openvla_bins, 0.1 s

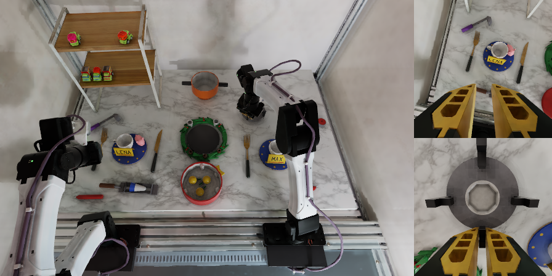R 177 -97 980, 9 37 92, 82 50 -28, 8. L -359 43 722, -11 -5 99, 98 -16 10, 21. Camera 850, 1 -50 -86

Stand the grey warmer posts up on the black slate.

128 128 128 128 128 128 5 128 128 128 128 128 128 62
